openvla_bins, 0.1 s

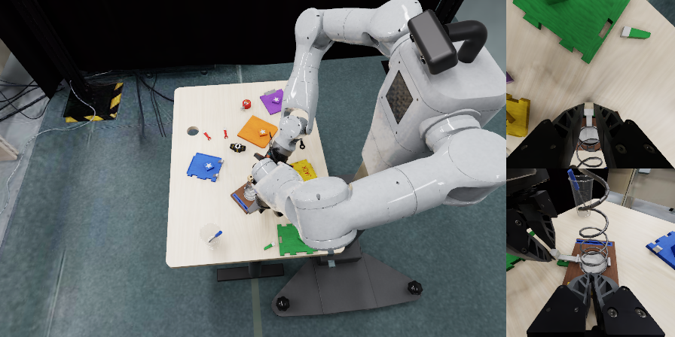R 23 63 1169, -49 80 36, -72 -60 36, 1. L 41 134 1121, -4 42 91, -80 54 -28, 14. Camera 1071, 0 -50 -86

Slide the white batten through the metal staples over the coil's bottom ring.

128 128 127 128 128 128 0 128 128 128 128 128 128 0
